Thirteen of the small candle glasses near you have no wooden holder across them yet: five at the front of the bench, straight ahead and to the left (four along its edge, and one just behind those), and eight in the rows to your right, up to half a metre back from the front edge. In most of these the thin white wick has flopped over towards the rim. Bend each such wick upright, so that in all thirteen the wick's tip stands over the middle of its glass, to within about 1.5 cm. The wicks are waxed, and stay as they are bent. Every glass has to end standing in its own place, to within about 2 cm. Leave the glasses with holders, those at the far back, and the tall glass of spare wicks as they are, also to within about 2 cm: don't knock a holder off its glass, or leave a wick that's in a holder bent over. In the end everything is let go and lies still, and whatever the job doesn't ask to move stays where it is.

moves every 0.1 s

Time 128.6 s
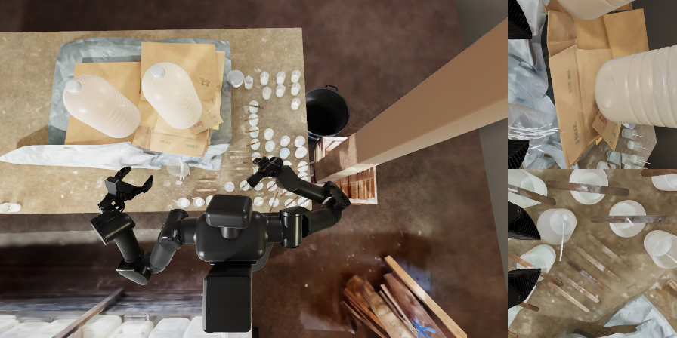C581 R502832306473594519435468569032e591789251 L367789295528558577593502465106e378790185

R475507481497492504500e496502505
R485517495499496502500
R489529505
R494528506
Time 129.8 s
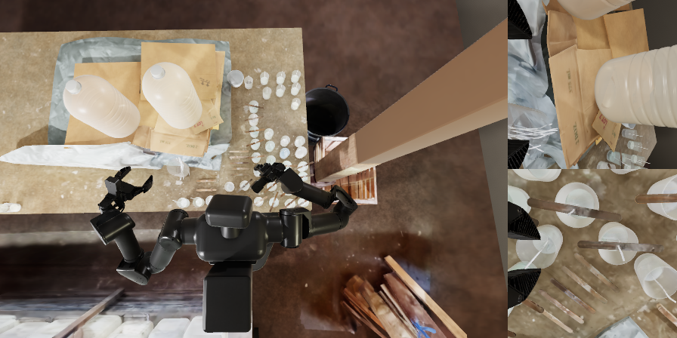C581 R505841300470594516433467566032e597782245 L367789295528558577593502465106e378790185

R499479500
R494457503
R492465507
R496486505
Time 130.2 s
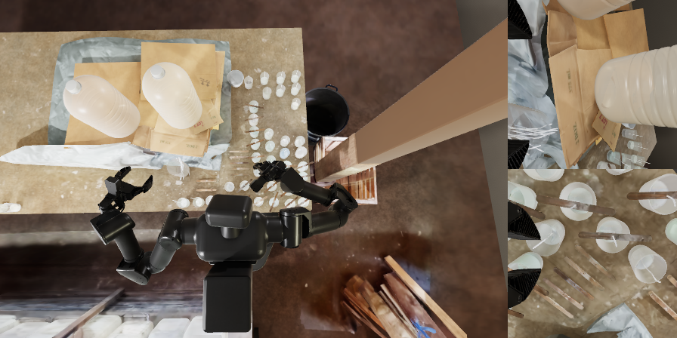C581 R504831300470594516432467566032e597781248 L367789295528558577593502465106e378790185

hold
hold
R502494499500500500529 L500500500500500500460
R503489498500500500529 L500500500500500500460
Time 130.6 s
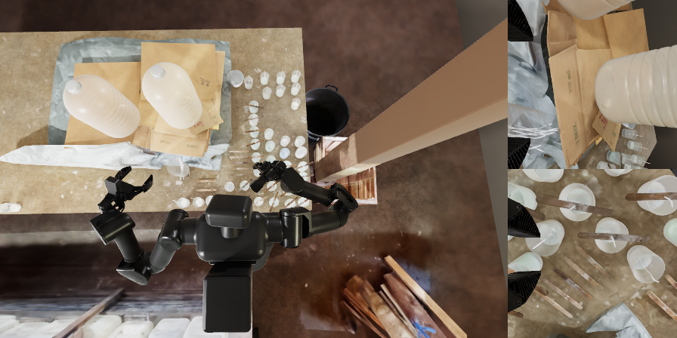C581 R504830300470594516432467566045e597781248 L367789295528558577593502465095e378790185

R505485498501500499522 L500500500500500500460
R505485498501500499508 L500500500500500500460
R504485498 L500500500500500500462
R504485498 L500500500500500500472
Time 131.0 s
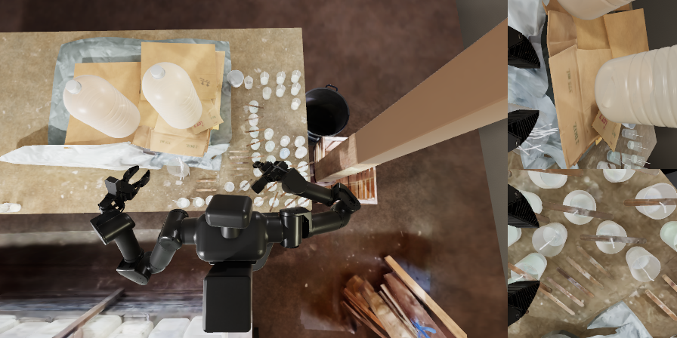C581 R506824298470594516432467566060e599778248 L367789295528558577593502465044e378790184

R504488499 L500500500500500500484
R504488499500501500530 L500500500500500500494e499494495
R504487499500501500530 Le499494495
R504485499501500500524
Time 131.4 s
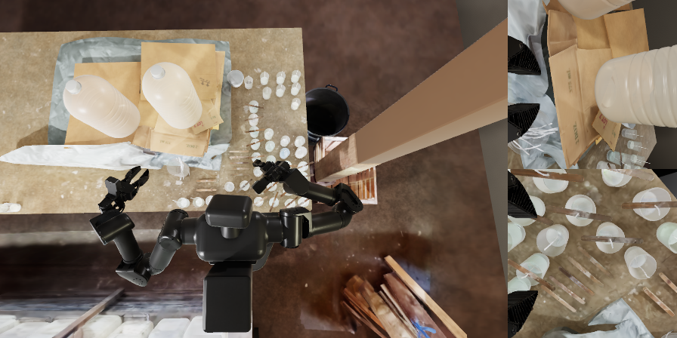C581 R507819297470594516433467566084e600776248 L367789294528558577594502465033e378789183

R505485498501500500510
R505486498
R504487499
R504488499
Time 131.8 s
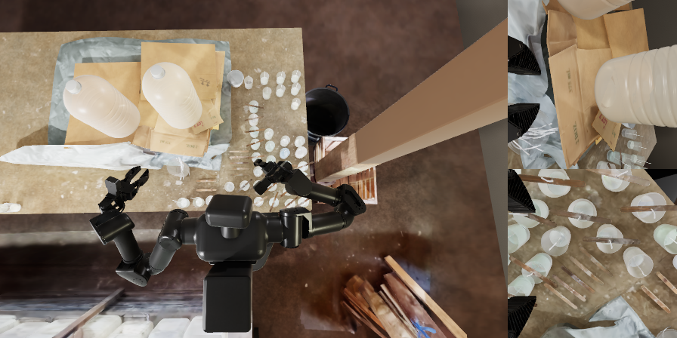C581 R508814296470594516433467566090e601772248 L367789295528558577593502465033e378789183

R503492500
R503493500
R502492498e504489501 Le499494495
R503491499e505488501 Le499494495
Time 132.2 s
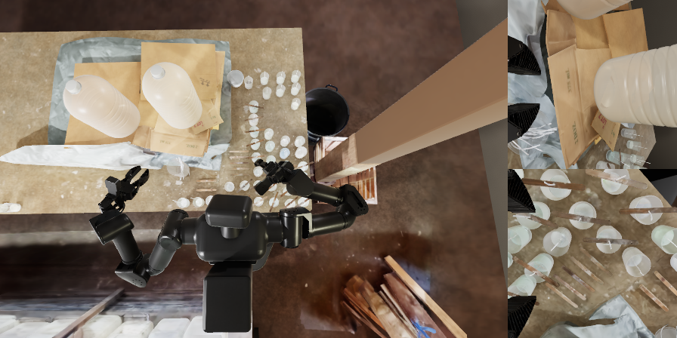C581 R509811295470594516433467566090e603770248 L367789295528557577593502465033e378788183

R503492500
R502493500
R501494500
R502494500
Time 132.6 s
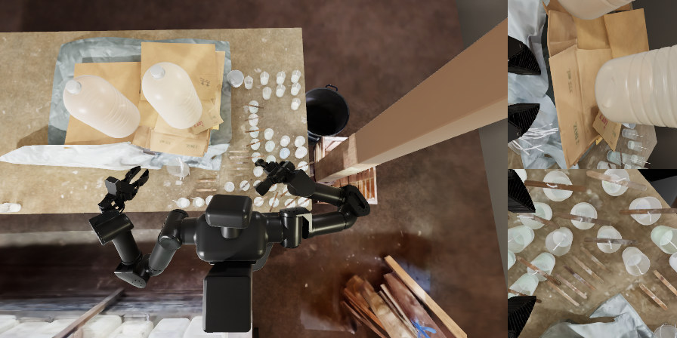C581 R510808295470594517433467566090e603767248 L367789294528558577593502465033e378787182

R502494500
R502495500
R501496499e503491500
R502496500e503491500
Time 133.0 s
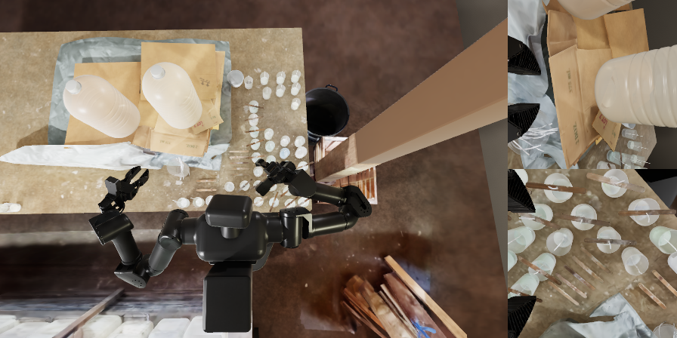C581 R511807295470594516433467566090e604765248 L367789295528558577593502465033e378787182

R502496501
R501497500 Le499495496
R501497499 Le499495496
R501497499
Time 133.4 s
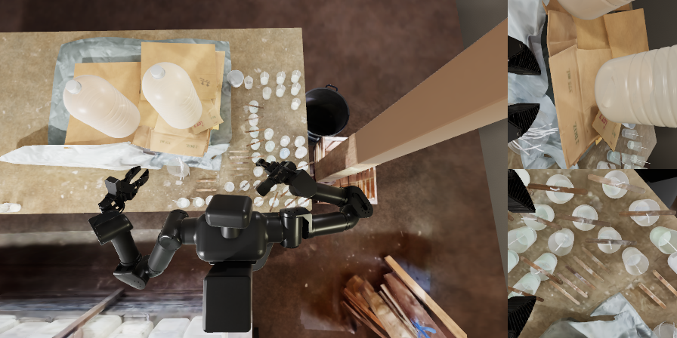C581 R511805295470594517433467566090e605764248 L367789294528558577594502465033e378786181

R501497500
R501497500
R501497500
R501497500
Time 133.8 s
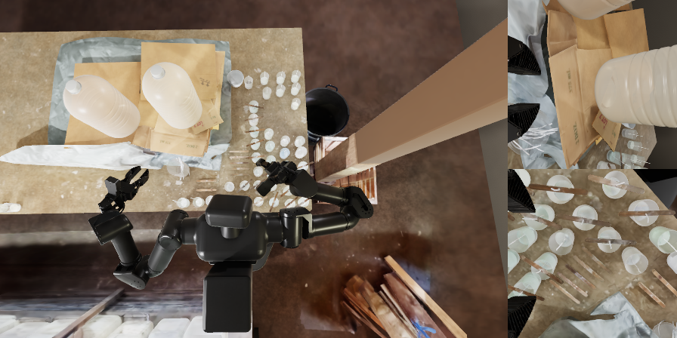C581 R511804294470594517433467566090e605763248 L367789295528558577593502465033e378786181

R501497499e502492499
R501497499e503491499
R501498501
hold
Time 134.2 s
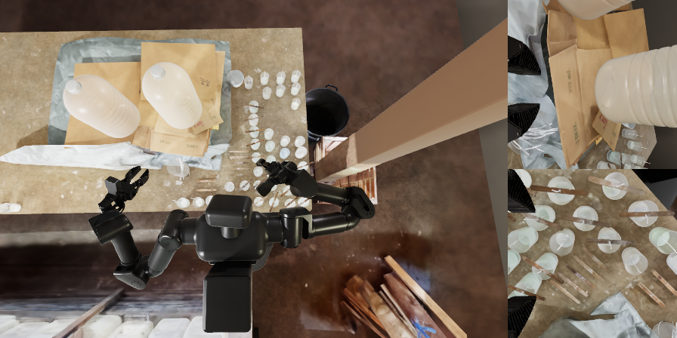C581 R512803294470594517433467566090e605761248 L367789295528558577593502465033e377785181

hold
hold
L503514495495502496500e497494498
L512548478481507486500e488479494
L521582452465512475500e480463491
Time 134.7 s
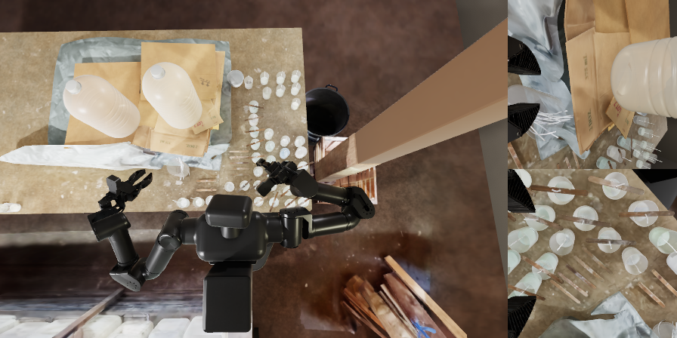C581 R512803294470594517433467566090e605761248 L371801289541565564590484459033e375781180

L524595427455511469500e476455493
L521581418456507471500e478458497
L513552436469503480500e486471499
L505522469486500492500e494487500
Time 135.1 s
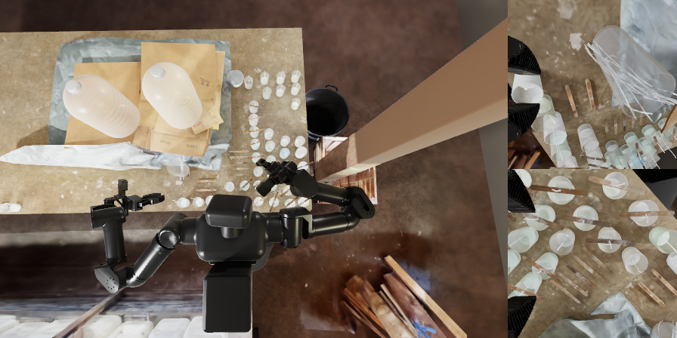C581 R512803294470594517433467566090e605761248 L377827263568568526573438471033e367767178

L502506492496500498500
hold
hold
hold
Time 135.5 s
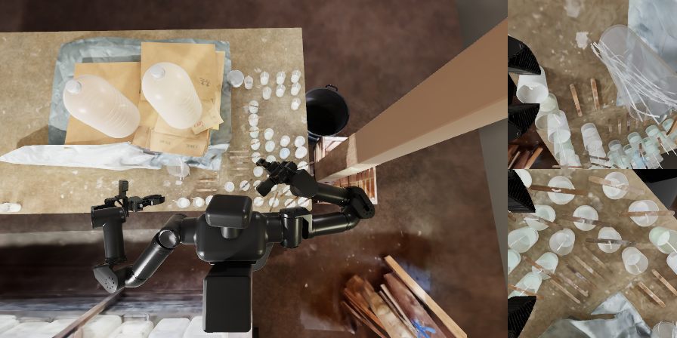C581 R512803294470594517433467566090e605761248 L378828262569568524572437472033e367766178

hold
L504504498
L508508497
L510511496
L511511497
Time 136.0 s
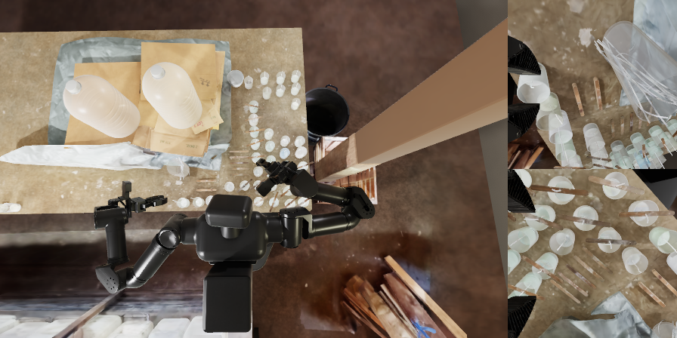C581 R512803294470594517433467566090e605761248 L381831261569568524572436472033e368767177

L509509498
L509508498
L509509498
L510511497
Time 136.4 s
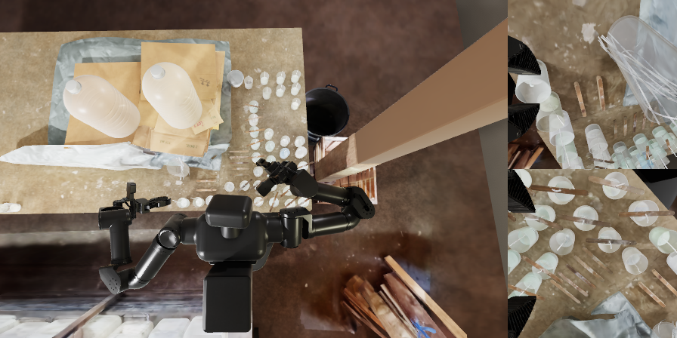C581 R512803294470594517433467566090e605761248 L384835260569568524572436472033e371769176

L510511497
L509509498
L510507498
L511508497
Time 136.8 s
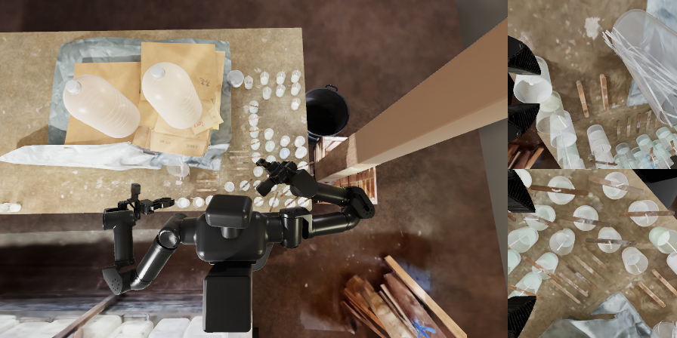C581 R512803294470594517433467566090e605761248 L387838259569568524572436472033e372770175

L512509497
L509507498
L510500498
L512496497
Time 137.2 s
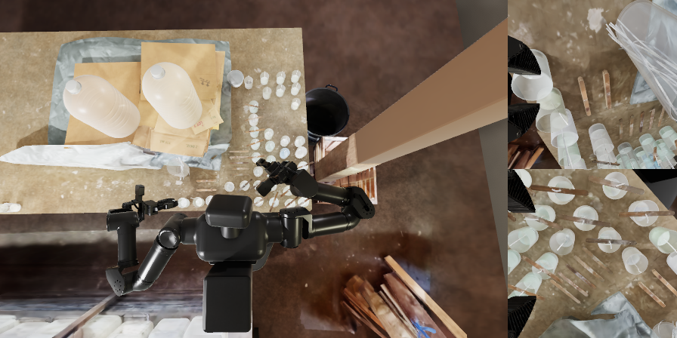C581 R512803294470594517433467566090e605761248 L392840258569568524572436472033e375771173

L513494496
L513495495
L513496496
L513497496
